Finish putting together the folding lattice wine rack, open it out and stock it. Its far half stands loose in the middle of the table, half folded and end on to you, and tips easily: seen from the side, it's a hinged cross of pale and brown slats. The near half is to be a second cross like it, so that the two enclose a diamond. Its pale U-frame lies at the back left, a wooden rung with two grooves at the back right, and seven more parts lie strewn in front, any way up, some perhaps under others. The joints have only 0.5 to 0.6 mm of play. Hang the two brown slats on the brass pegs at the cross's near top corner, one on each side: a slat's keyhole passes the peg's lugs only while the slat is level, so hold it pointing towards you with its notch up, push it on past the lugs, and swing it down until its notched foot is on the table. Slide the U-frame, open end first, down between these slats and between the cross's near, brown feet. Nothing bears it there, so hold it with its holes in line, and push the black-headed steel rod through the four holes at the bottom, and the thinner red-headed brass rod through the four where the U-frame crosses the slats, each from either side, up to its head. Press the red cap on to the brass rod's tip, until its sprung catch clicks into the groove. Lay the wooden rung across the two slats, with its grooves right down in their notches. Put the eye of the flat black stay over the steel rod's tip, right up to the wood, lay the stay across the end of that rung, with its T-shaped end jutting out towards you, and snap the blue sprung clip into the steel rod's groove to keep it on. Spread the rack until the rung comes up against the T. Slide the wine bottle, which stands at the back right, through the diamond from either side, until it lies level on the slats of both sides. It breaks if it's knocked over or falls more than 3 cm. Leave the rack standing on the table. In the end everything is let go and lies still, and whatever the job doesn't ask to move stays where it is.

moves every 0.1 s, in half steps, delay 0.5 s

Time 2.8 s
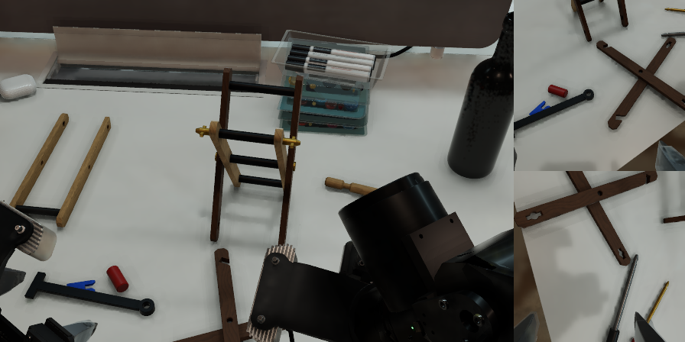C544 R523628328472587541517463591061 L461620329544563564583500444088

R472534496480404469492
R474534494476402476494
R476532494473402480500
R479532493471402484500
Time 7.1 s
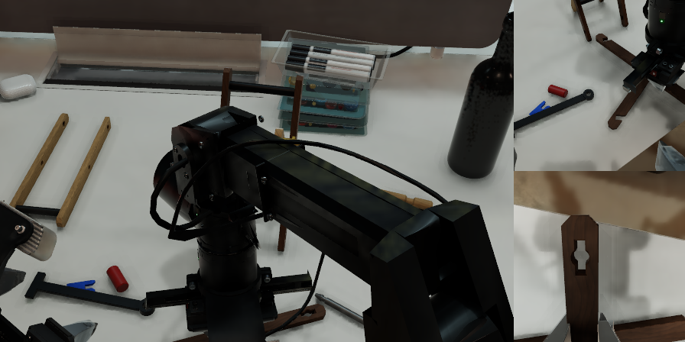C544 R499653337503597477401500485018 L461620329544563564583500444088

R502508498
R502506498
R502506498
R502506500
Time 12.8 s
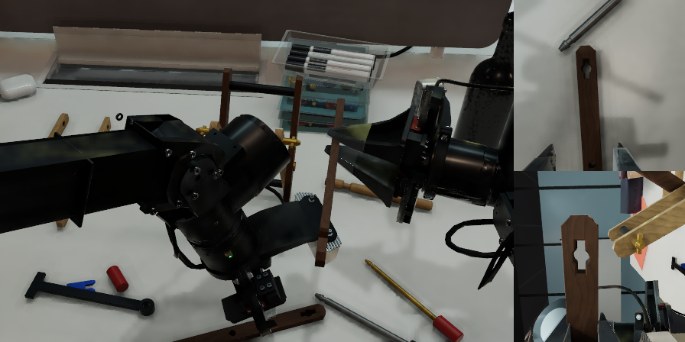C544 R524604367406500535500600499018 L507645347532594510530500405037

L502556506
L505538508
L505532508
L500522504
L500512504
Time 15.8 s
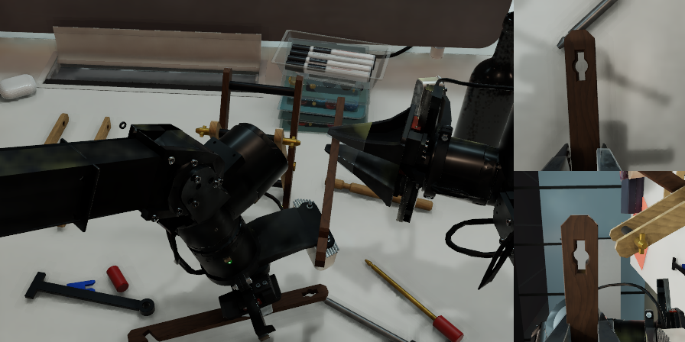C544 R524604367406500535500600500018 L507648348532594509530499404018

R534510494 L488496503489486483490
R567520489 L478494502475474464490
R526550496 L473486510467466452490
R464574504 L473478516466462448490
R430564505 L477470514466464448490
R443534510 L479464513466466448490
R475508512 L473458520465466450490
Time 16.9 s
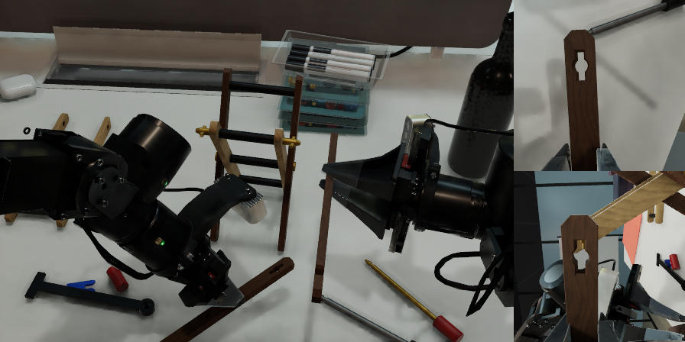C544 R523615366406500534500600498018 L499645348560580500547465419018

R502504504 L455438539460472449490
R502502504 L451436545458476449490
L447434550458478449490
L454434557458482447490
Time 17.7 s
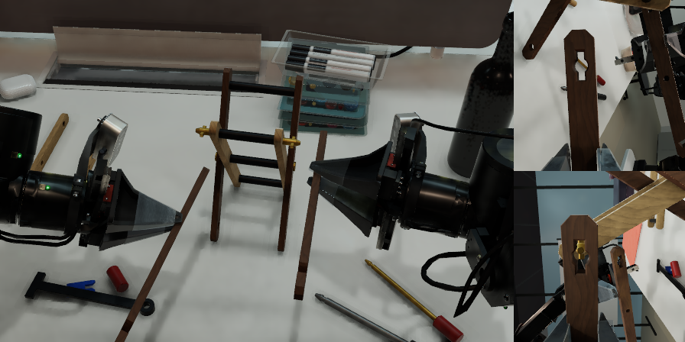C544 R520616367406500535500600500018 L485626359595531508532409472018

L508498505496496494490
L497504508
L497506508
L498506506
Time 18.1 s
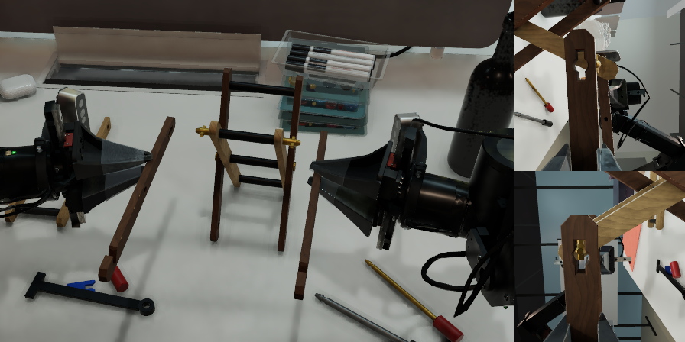C544 R520616368406500535500600500018 L478614370599502515503400498018

L498506506
L498504504
L498502504
hold
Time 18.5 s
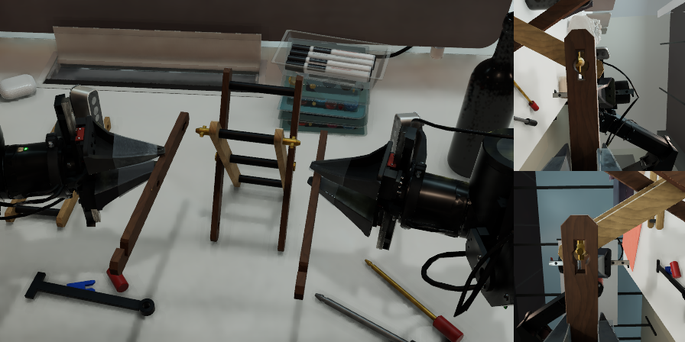C544 R520616368406500535500600500018 L481612369599499514499400501018

hold
hold
hold
R494500500 L506502500500500502490
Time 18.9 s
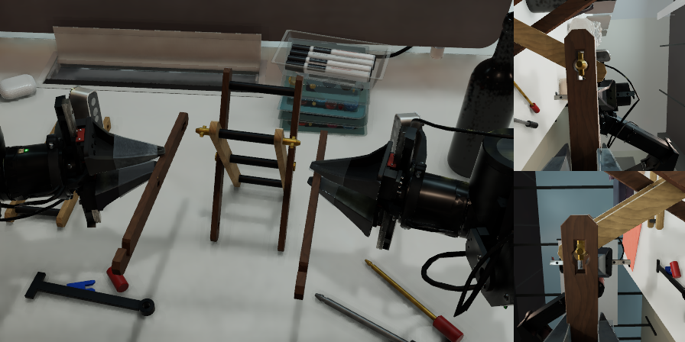C544 R520616368406500535500600500018 L481613370599499515499400501018

R486498501502500502490 L512502501500500504490
R482498499 L514502501
R484496499 L514500499500500504490
R490494501 L512496497
R492496501 L508494497
R492498501 L508492497
R490498501 L508492497
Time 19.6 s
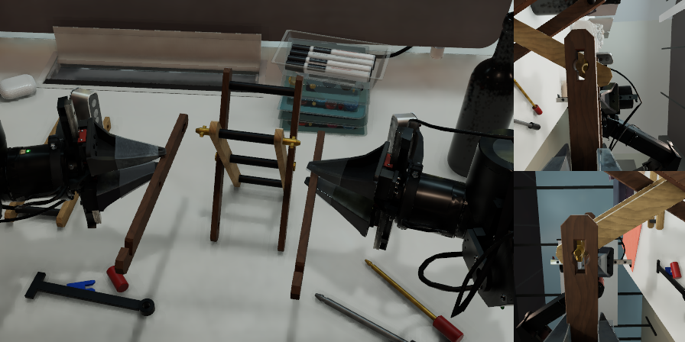C544 R519616368406500535500600500018 L482614371599500517500400502018

R490498501 L508492497
R492496501 L508492497
R492498501 L508492497
R492498501 L508492497
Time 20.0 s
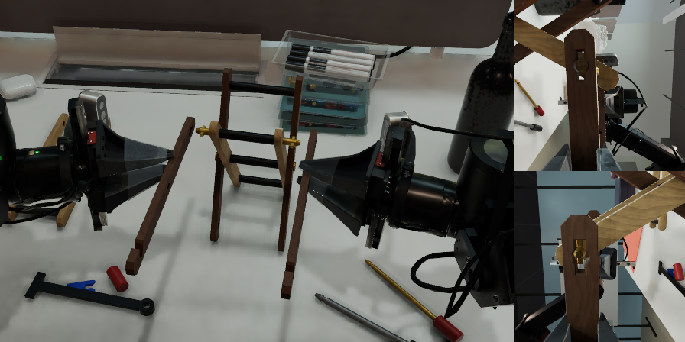C544 R517616368406499535499600501018 L483614371598502517502400503018

R494500498 L506492498
R496500498 L504492498
L504494498
L502494498
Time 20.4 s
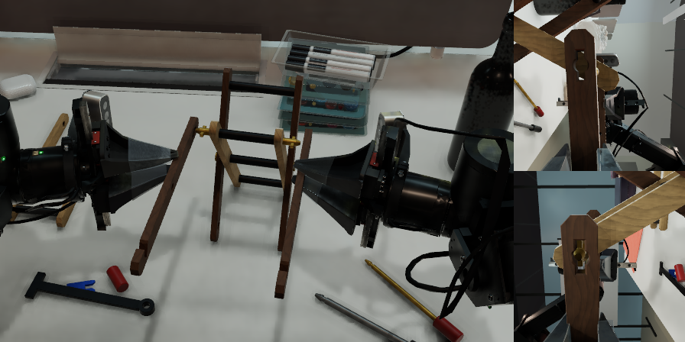C544 R516615368406499535499600501018 L484614370598502517502400503018

L502494498
L502494498
L502496498
L502498498
hold
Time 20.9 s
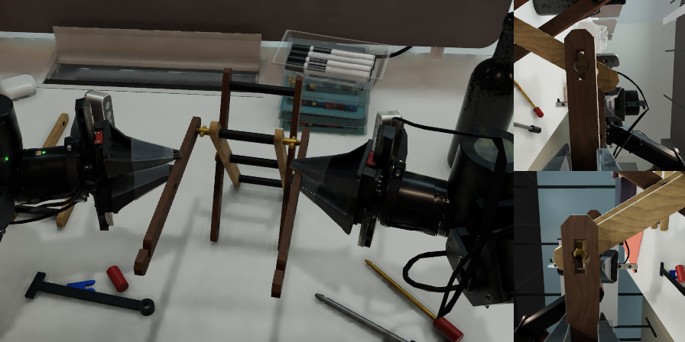C544 R515615368406499535499600501018 L485614370598502518502400502018

hold
hold
hold
hold
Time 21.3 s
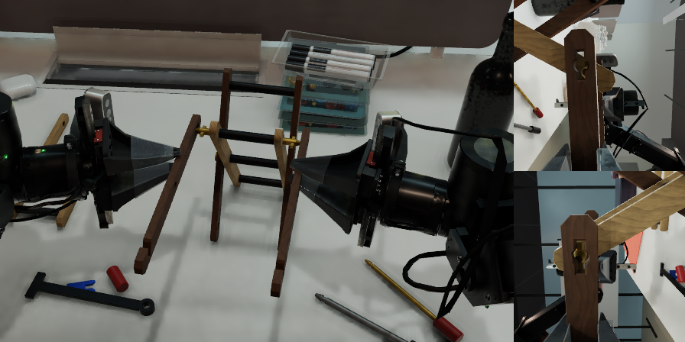C544 R515615368407499536499600501018 L485614371598502518502400502018

L494500498
L486500501
L484500499
L484500501500500502490
L492502501500500502490
L498502498500502502490
L500504500
L500504502
L502504502
L504504502
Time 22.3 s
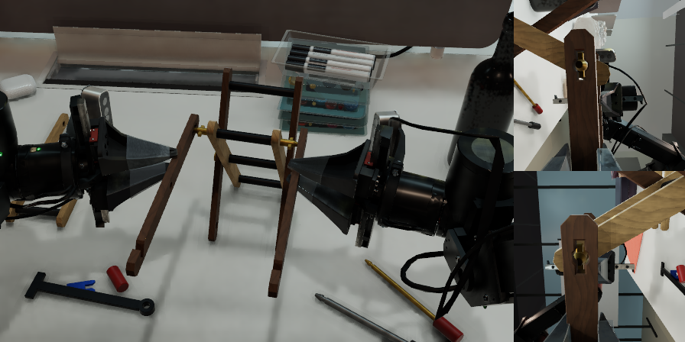C544 R515615368406499535499600501018 L484613370599502515502400501018

L504502502
L504502502
L504502504
L504502504
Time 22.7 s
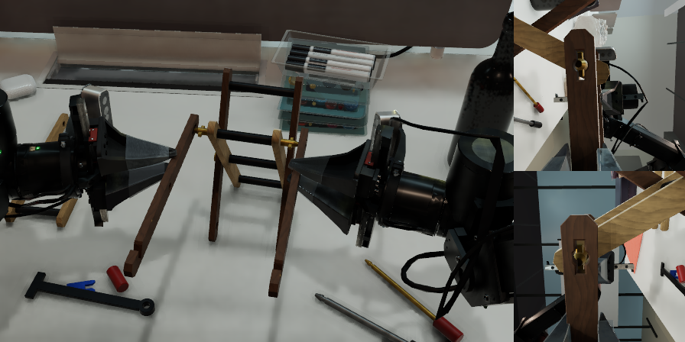C544 R515615368407499536499600501018 L484613369599503514503400500018

L502502504
hold
hold
hold
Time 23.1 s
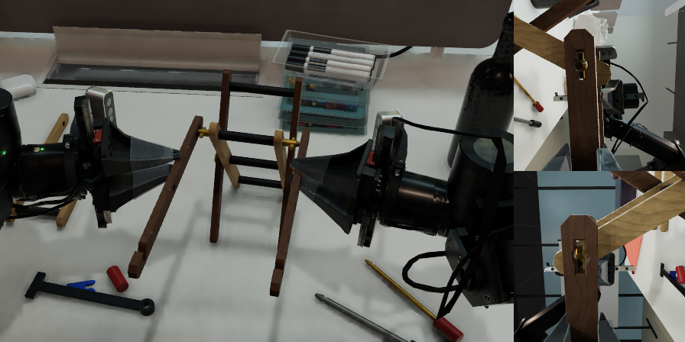C544 R515615368407499536499600501018 L485613369599503514503400500018

R506500498
R514500497
R520500497
R522498500
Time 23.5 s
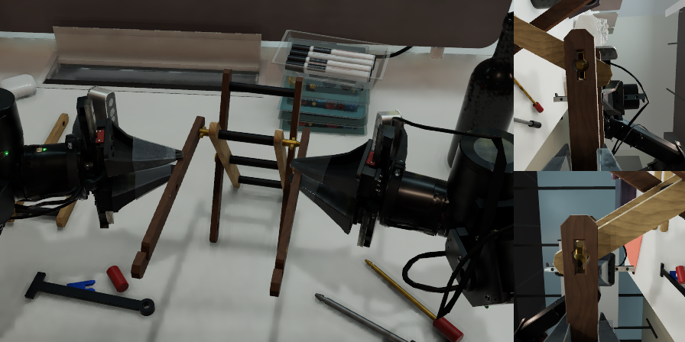C544 R515615368407499536499600501018 L486613369599503514503400501018

R510494499
R500492496502504498490
R496492496
R496494502
R498498506
R498498506
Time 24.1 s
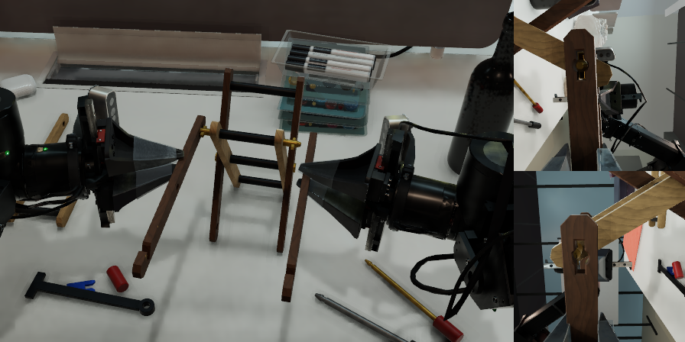C544 R518616367406499535499600500018 L486613369599503514503400500018

R498498506
R498498506
R499496508
R499496508
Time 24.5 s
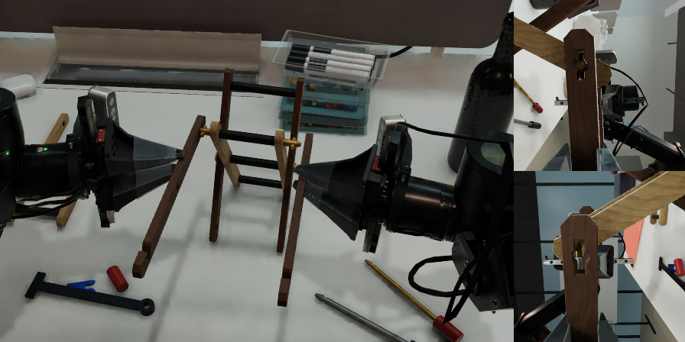C544 R516616366406500534500600501018 L486613369599503514503400500018

R499496508
R499496508
R499496508
R500498506 L502500496
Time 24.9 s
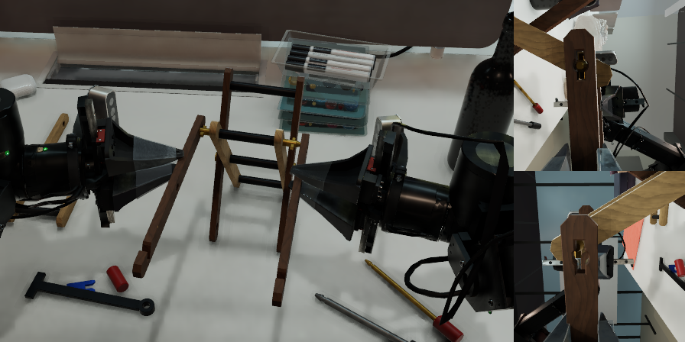C544 R515616366406500535500600501018 L486613369599503515503400500018

R500498506 L502500496
R500498506
R500498506
R500498504
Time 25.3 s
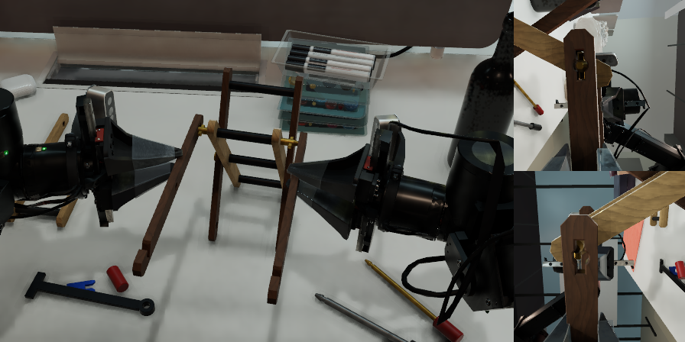C544 R515616367406500535500600500018 L486613370599503515503400500018

hold
R504500502
hold
hold
hold
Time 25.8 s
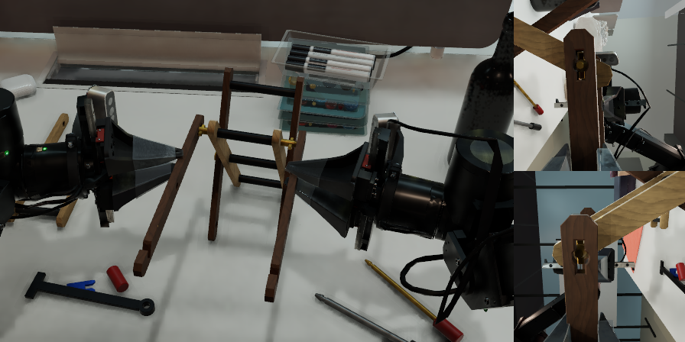C544 R514615367407500536500600501018 L486613369599503515503400500018

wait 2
R496500500 L504500500
R490500503 L508500497
R486498503 L512500497
R484498503500502500490 L514500499502502500490
R484502503 L514500501
R486502503 L512500503502502500490
R486500503498502500490 L508500503
R484502505 L504500504
R488502503 L502500504
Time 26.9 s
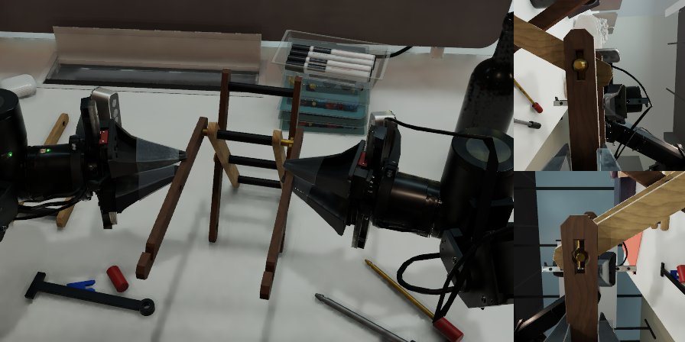C544 R513615367407500536500600501018 L487613369599503514503400500018

R496502502 L502500504
L502500504
L502500504
hold
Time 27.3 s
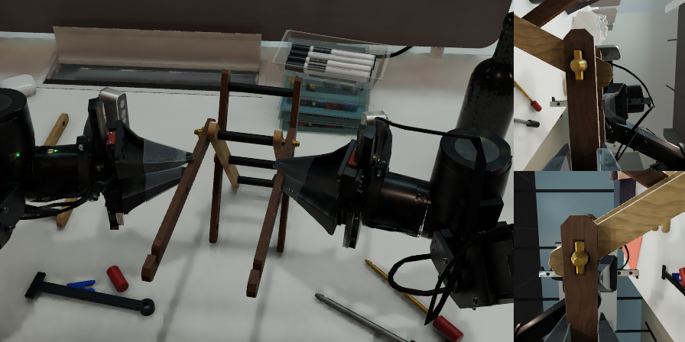C544 R511615368407500538500600501018 L489613368599503512503400500018

hold
hold
hold
hold
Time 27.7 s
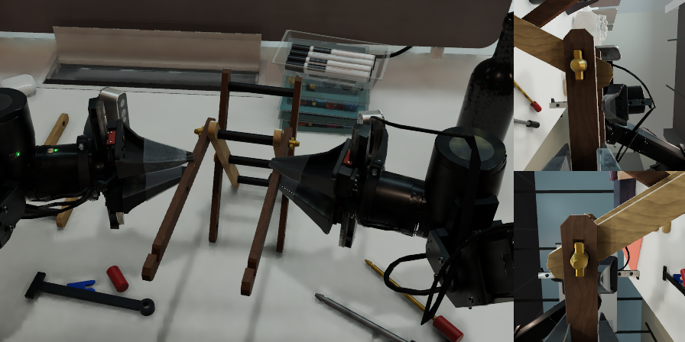C544 R510615368407500538500600500018 L489613368599503512503400500018

R498506498508500497490 L502504500504498500490
R498510498516500495490 L504508498510498499490
R500514500524500494490 L502514498520498497490
R500516500528500494490 L502516498526500496490
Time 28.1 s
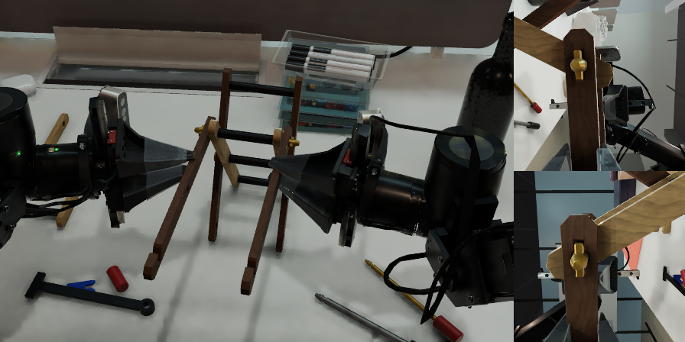C544 R510615368407500538500600501018 L489613369599503513503400499018

R500516498530500494490 L502514498530502494490
R502516498530498492490 L500516498530504494490
R502516500533498490514 L500516498532504498509
R502518502535498490500 L500516498534502500500
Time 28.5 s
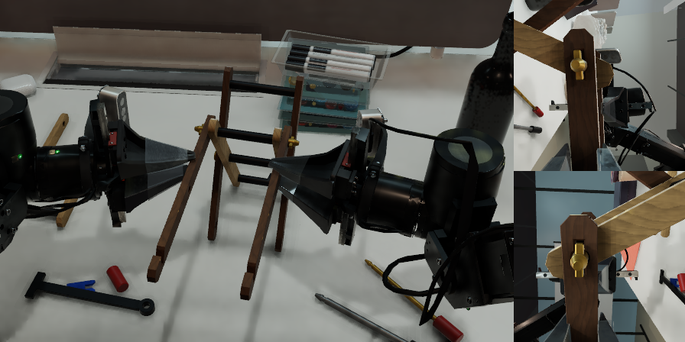C544 R510616369407499538502600507018 L489614369599501514502400495018

R502518502537500487507 L500518500538502503514
R502510504543500485500 L500518504542500505510
R502508504547500483500 L501518508544498505505
R502510506545500483500 L501518510544496505500
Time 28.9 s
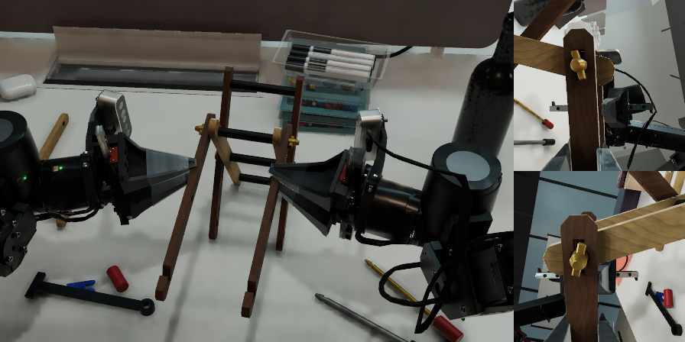C544 R510618369408496538506596526018 L489617370599495514499403475018

R503508508545500485500 L501518512544496505500
R502508506543500485500 L501516512545496507500
R506506504537500487500 L497512510536498506500
R508502503531500488500 L493510511528498504500
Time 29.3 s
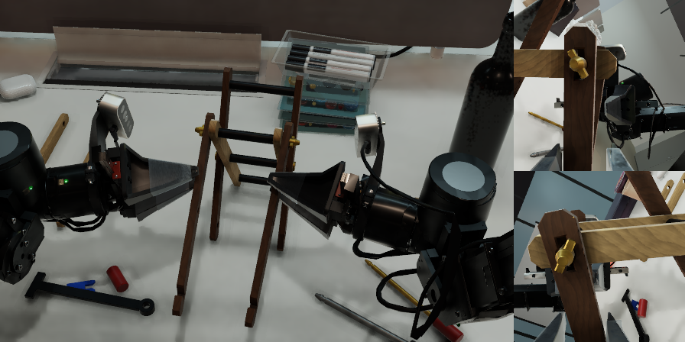C544 R510622371407496537513590542028 L490620370599494512500410456029

R508502503527500490500 L491510511522498504500
R508504503523500490500 L491510509522498504500
R508504501523498490500 L491510511522498504500
R508504501523498490500 L491512511520498505500
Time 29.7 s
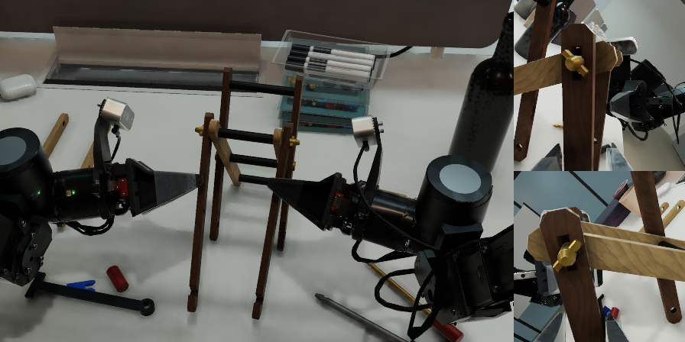C544 R511624373407496537523572565027 L490624373599494512504429430029

R506504502516500495500 L492510507512498503500
R502502500506500498500 L494506502
R516498495 L480506505
R526498494 L468506506
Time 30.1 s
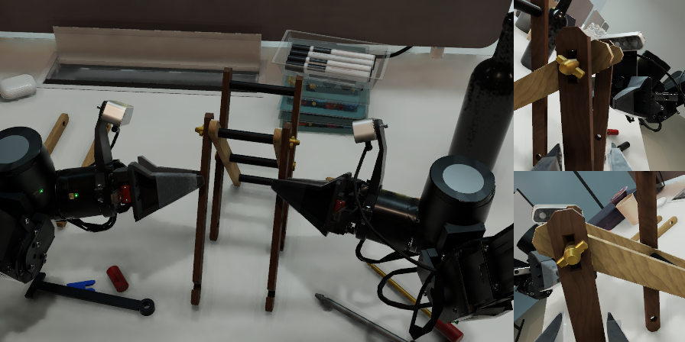C544 R512625374407496537528559576027 L490625374599494511506441419029

R530498492 L464504508
R520492493 L478504504
R513490491 L484504501
R513490491 L484504501
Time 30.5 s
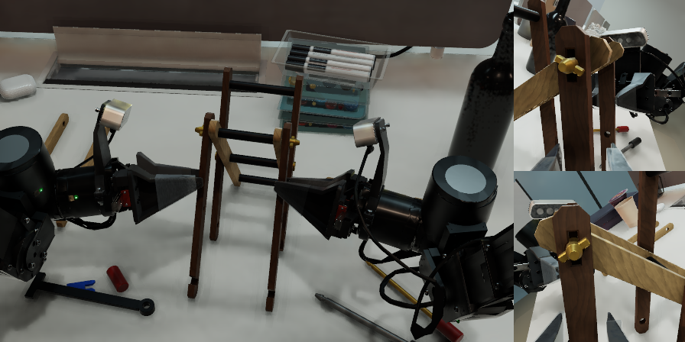C544 R513626375407496537529553580027 L490626375599494511506449414029

R518492493 L480504503
R518492493 L478504506
R518492493 L478504506
R516492493 L482504503
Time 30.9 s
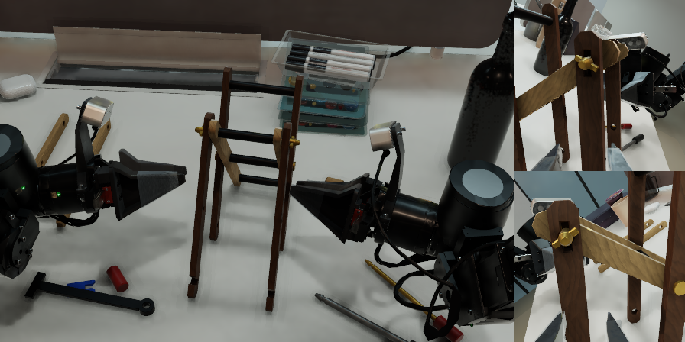C544 R517627374407496537530553579027 L485626377599494512507449414029

R510492493 L488504501
R504492494 L492504501
R502490494 L494504500
R502490494 L494504500
